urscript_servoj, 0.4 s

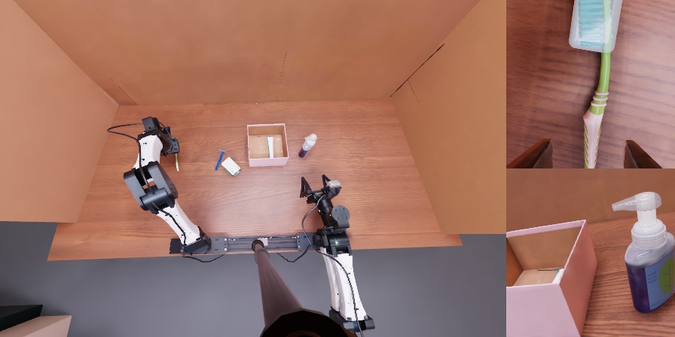R joints 4 2 2 -7 -7 12, 239 -215 168, 97 18 -13, 15 -97 -21, 91. L joints 22 124 94 -44 1 10, 446 425 50, 27 8 -96, 21 -98 -3, 35. Camera 36 39 894, 33 -1 -94, -3 -100 0
servoj([0.0619, 0.0326, 0.0301, -0.1260, -0.1281, 0.2019]) # right
rq_move(0) # right
servoj([0.3834, 2.1633, 1.6491, -0.7716, 0.0169, 0.1747]) # left
rq_move(158) # left

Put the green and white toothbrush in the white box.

servoj([0.4002, 2.1800, 1.6423, -0.7519, 0.0560, 0.1980]) # left
rq_move(156) # left
